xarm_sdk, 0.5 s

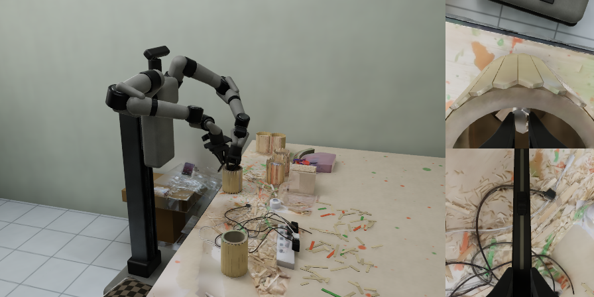R 382 -191 232, 19 16 -97, 63 74 24, 11. L 342 18 98, -23 -6 -97, -30 96 1, 8. Camera 909 -1657 857, -32 88 -34, 94 34 0
right.set_servo_cartesian([382.1, -191.3, 232.3, 165.9, 2.1, 139.2])
right.set_gripper_position(104)
left.set_servo_cartesian([341.6, 18.2, 98.2, 179.5, -13.8, -162.7])
left.set_gripper_position(80)

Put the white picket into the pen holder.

right.set_servo_cartesian([382.1, -191.6, 232.2, 165.9, 2.1, 139.2])
right.set_gripper_position(0)
left.set_servo_cartesian([341.1, 18.2, 90.3, 179.8, -13.5, -163.1])
left.set_gripper_position(175)
